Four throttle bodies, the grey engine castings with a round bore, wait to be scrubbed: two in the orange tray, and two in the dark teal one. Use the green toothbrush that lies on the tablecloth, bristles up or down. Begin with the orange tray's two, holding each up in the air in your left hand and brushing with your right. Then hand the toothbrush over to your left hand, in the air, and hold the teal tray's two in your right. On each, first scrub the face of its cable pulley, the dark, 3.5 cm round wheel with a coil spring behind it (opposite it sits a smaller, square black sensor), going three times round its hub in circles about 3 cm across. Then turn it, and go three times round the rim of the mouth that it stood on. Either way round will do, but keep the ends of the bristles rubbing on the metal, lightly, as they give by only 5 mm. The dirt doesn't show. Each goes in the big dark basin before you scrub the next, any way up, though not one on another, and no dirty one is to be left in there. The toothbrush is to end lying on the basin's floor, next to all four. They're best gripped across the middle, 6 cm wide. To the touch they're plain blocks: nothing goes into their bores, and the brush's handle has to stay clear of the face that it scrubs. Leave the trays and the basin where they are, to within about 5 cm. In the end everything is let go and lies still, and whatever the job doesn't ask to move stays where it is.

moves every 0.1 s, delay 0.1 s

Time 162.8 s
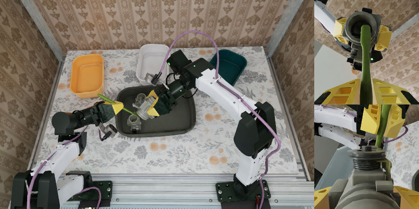C560 R483666342416528454478560577059 L464669344596487524494575566012

L517513498493507500490
L517505491497507500490
L514493484503506499490
L510486481506505499490
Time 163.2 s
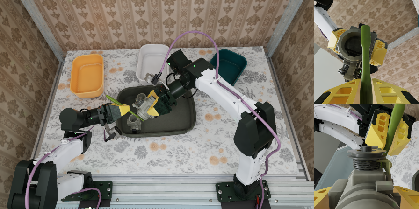C560 R483666342416528454478560577059 L469672341598489514500578562012

L502479482510501498490
L495476485512498498490
L489478491511494498490
L485480496510491498490
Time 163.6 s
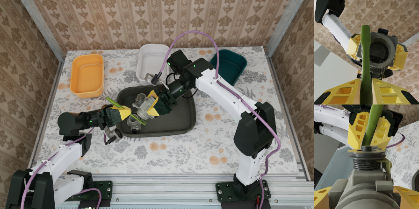C560 R483666342416528454478560577059 L469666336598485512502571571012

L481487506507489499490
L480494514502488499490
R500501500 L482507510497492499490
R501501501500501499490 L485514501494497499490
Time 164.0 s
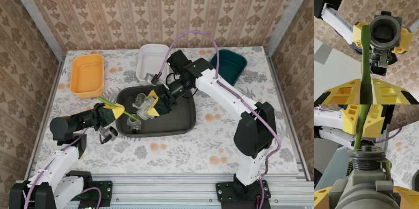C560 R483666342416528454478560577059 L464663338596484521495566575012

R506506504499506493490 L484523502484497496490
R512511508499510488490 L481526507476496494490
R519517513500516481490 L482525518466493489490
R523516519503521478490 L484523527460491486490
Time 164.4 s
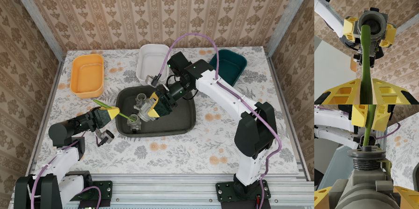C560 R484671342417535456488566574059 L458671340594485529495581558012

R525517523504525476490 L490518533457490482490
R525519527505527474490 L492518542453488479490
R522523529505528474490 L498520548450486476490
R521525531505529474490 L503519551449485474490
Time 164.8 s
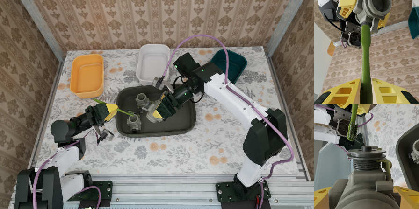C560 R491676345422556472520565573059 L458675348590484541507597522012

R520526531505530474490 L508516553450483475490
R519524532506531474490 L510514556451481475490
R518522533508531474490 L511515556451479476490
R518521531509531475490 L511519555451478477490
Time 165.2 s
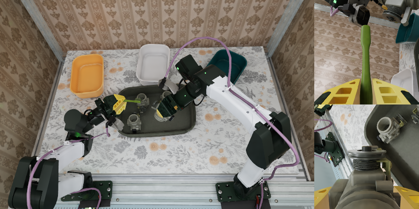C560 R497687351437577490558554561059 L466678362580490559532591472012

R520521532509532475490 L509521554451477477490
R523522533510533474490 L508522552451477477490
R524521535511534474490 L507523550452476477490
R526524535510534473490 L508523548452477477490
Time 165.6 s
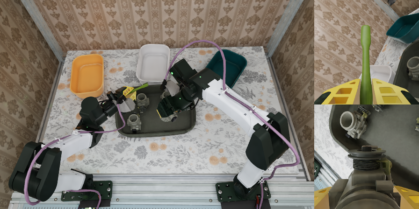C560 R501693354455589504580539546059 L471682375570504572553565446012

R527527535510535473490 L510524546453476476490
R529531535509535471490 L512525544453476476490
R528533533509532473490 L511524536459478479490
R526532531511529475490 L509522530464479482490
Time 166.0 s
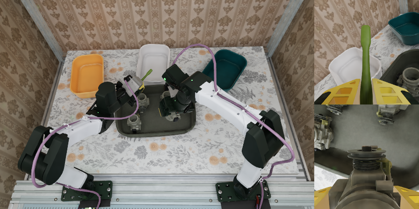C560 R505702358479597513596518523059 L477687390558523578575524438012

R522525528512522481490 L504516519474484488490
R518522525512516485490 L501511512483488492490
R515516522511511489490 L498506506491493496490
R512511521510507491490 L499501505496495498490
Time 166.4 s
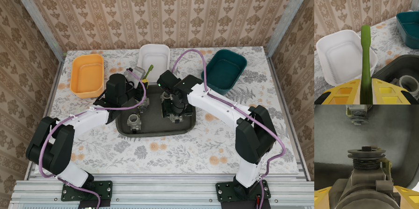C560 R509709360492598517599507509059 L477693394550536579584502445012

R510507521510505492490 L500498505499497499490
R509505520510504492490 L501495505
R510505519509504492490 L501495505
R510505519509504492490 L502495504
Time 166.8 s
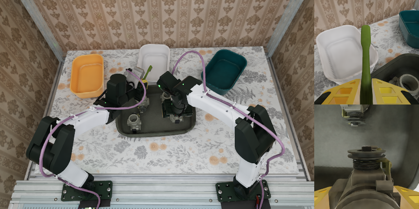C560 R509709361492598518599507508059 L477693395549536579585501447012

R510505517508504492490 L501496503
R509503514507503493490 L500498502
R509500511506503494490
R508499507505502496490
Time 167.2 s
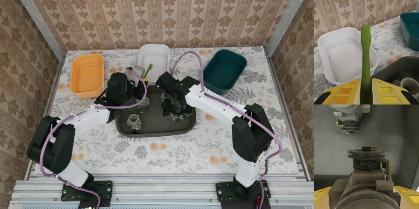C560 R510710364497597524600502506059 L477692395549535580585502447012

R506499505503501497490
R504499502
R502497501
R501498500
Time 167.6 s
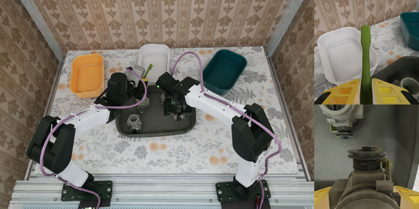C560 R511711365499597526600499505059 L477692395549536580585502447012

R500498500
R500498500
R500498500
R500498500
R500498500
R500498500
R500498499
R499498499
R500498499
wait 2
R499511500
R498523501
R498537501
R498547501
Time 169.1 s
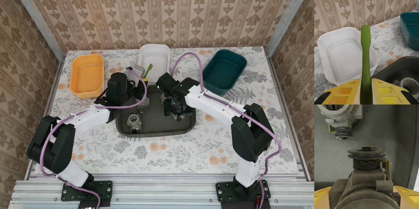C560 R511714364500597526600499505059 L477692395549535580585502447012

R497548502
R496546504
R495537505
R495530505502500502490
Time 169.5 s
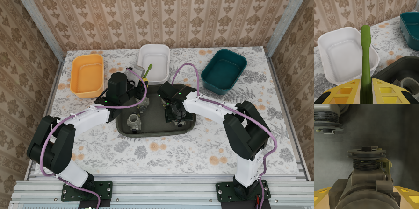C560 R512726364501597524600498505059 L477692395549535580585502447012

R495523504
R496520503
R498516501501500501514
R499514500500500501514
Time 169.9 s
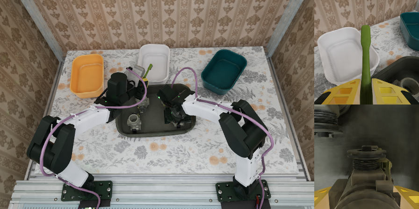C560 R511729365499597526600500505059 L477692395549535580585502447012

R500513499500500500512
R503514497
R504514495
R505515494497500498500
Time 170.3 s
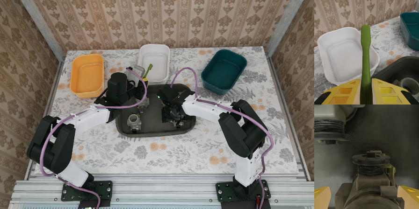C560 R510729366497596528600502505071 L477692395549535580585502447012

R504491496498500499500
R502467499499499501500
R503448498 L501501499499499501490
R503433498500498504500 L502501498497498501490
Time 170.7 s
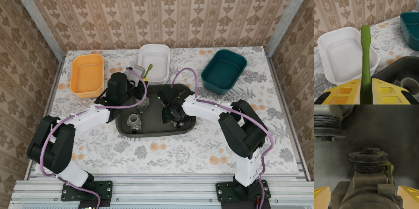C560 R510727366498596527600501505071 L477692395549535580585502447012

R517431496499499504506 L505506493492494501490
R531439494498500503506 L508511488486489502490
R547458497497501501511 L510518479479482503490
R554471500498502501508 L508523473473475505490
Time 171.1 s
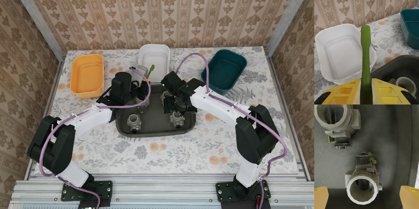C560 R517709368495595530600505502080 L482692393544543579587499451012

R556482504500502500511 L504528468471470507490
R556492505500501499507 L498534465469466509490
R552498503500500499506 L492541464469465511490
R549499504500500499500 L488545462471465512490
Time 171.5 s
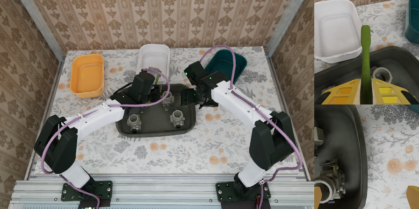C560 R537705372499595531600503494092 L491696385525564573596493473012

R538497503502499500500 L484546466476470512490
R527494504503498501500 L482545469481474511490
R513493502503496502500 L480538478487481509490
R504492501503496502500 L481529486493486507490
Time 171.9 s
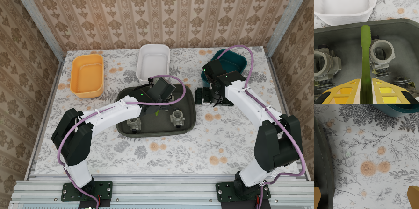C560 R549707374503595530600500492093 L491708378505579561600497495012

R498493500503496503500 L484517492497491506490
R497493499502497503500 L487510494499494505490
R497493499502498503500 L487510493498495506490
R497492499502498503500 L488510493498496506490
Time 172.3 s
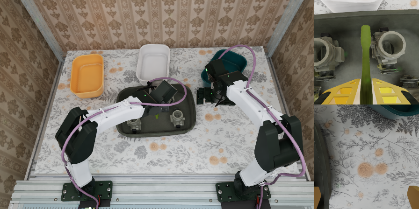C560 R549707374502595531600500494093 L490709378502579561600497500012

R498493499502498503500 L488510493498497506490
R499496500 L489510493498497506490
L490509493498498505490
L491508494498498504490
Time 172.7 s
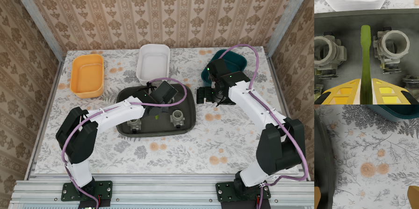C560 R548704374499594533600503495093 L489710377498580560600500503012

L493507496499499503490
L495505497
L498503498
hold
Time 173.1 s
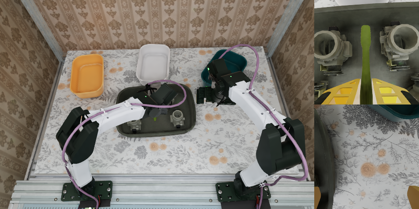C560 R548705374498594533600503495093 L487712376496580559600503503012

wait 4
L501498501
L501512501499497500490
L500525501499494501490
L500539501499493502490
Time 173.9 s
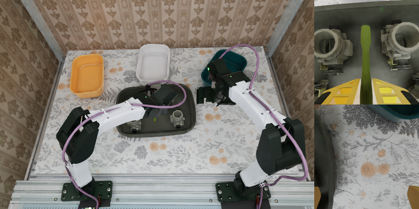C560 R548705374498594533600503495093 L486717375493581558600505506012

L500546501500493502490
L502539504501495499490
L504530507503497497490
L507517508504498495490
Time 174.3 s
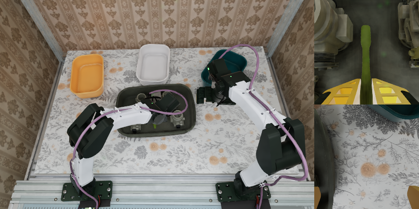C560 R548705374498594533600503495093 L485730374487583555599510509012

L507510508504499495490
L507504508504499496490
L505502507503499497490
L504501506503499498490
